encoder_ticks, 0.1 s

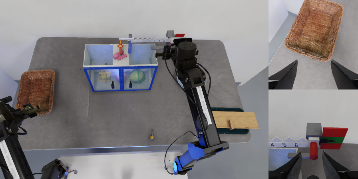R joints 12 96 114 -39 10 3, 494 -229 404, 91 3 -42, 4 -100 1, 33. L joints 32 60 68 -56 5 4, 254 435 251, 57 26 -78, 42 -91 0, 53. Camera 7 -18 1002, 42 -6 -91, -3 -100 5
2182,3145,3341,1601,2157,2077,33,2406,2733,2817,1411,2101,2096,53

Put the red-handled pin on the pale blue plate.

2179,3158,3351,1609,2156,2072,34,2406,2733,2817,1411,2101,2096,53
